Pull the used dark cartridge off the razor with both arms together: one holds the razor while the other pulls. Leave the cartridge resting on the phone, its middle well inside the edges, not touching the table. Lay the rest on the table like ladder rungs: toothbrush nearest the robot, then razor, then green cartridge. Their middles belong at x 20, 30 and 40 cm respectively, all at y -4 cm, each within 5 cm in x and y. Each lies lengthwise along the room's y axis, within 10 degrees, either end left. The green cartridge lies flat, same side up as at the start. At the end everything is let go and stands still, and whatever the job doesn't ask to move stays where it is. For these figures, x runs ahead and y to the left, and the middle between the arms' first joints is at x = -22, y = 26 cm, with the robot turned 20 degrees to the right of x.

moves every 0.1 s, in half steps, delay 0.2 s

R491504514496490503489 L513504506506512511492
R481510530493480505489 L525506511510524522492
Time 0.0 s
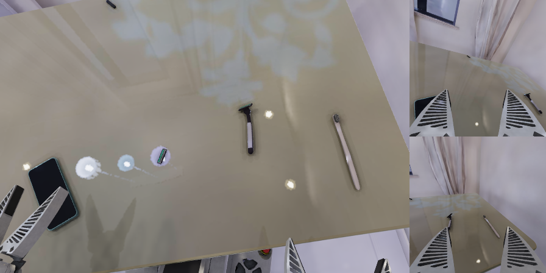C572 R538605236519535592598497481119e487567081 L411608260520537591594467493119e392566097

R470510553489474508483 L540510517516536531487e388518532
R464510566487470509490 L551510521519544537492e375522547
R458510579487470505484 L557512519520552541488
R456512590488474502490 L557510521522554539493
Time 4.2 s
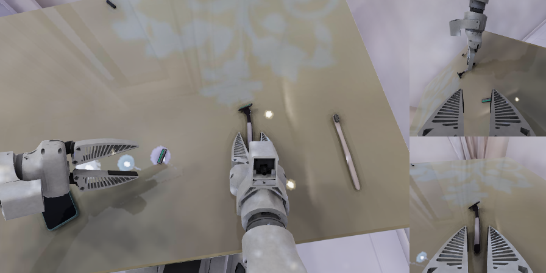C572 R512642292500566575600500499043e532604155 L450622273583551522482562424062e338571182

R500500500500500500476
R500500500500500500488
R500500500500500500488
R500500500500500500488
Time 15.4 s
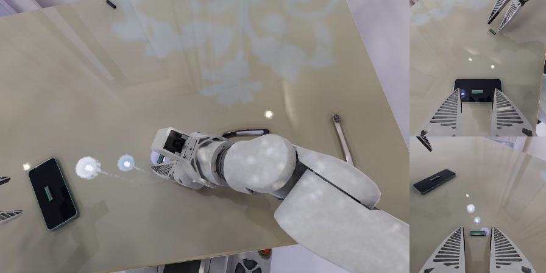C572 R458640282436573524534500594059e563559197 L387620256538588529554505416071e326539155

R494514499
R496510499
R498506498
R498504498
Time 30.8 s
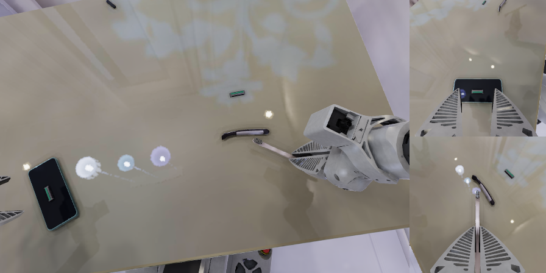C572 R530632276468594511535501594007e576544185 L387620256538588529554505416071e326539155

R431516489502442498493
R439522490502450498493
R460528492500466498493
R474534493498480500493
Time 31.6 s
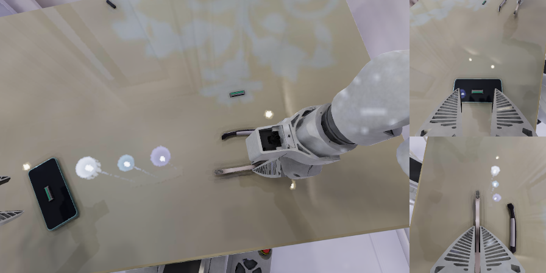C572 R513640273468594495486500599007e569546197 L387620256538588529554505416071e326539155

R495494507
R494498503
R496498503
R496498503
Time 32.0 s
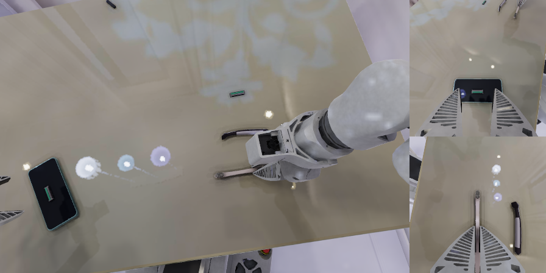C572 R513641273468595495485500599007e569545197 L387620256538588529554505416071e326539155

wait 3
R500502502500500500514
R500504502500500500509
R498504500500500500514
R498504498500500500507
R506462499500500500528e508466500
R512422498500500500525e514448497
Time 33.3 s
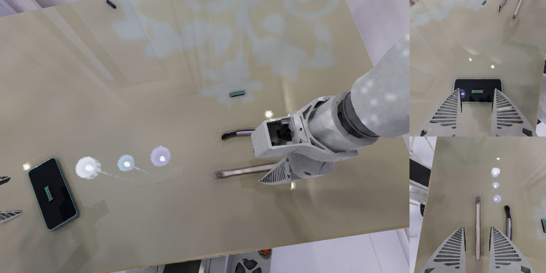C572 R515627273467594495485500599062e571537197 L387620256538588529554505416071e326539155

R504500497
R504502497
R504502499
hold
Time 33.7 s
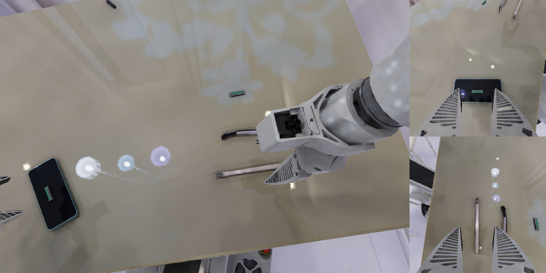C572 R516622274468594496485499599070e572535196 L387620256538588529554505416071e326539155

hold
hold
hold
hold
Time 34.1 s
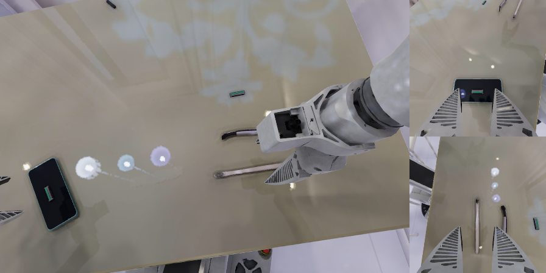C572 R516622274468595496485499599070e572535196 L387620256538588529554505416071e326539155

hold
hold
hold
hold
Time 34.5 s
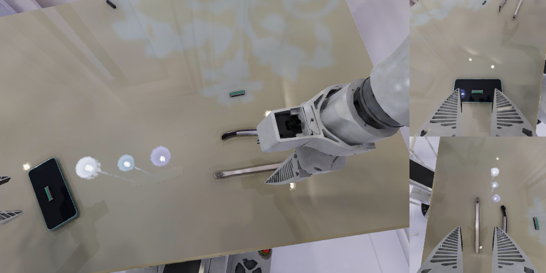C572 R516622274468595496485499599070e572535196 L387620256538588529554505416071e326539155

hold
hold
hold
hold
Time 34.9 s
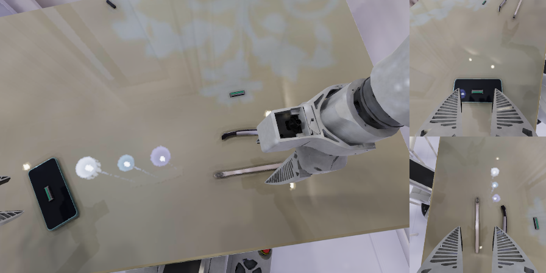C572 R516622274468595496485499599070e572535196 L387620256538588529554505416071e326539155

done
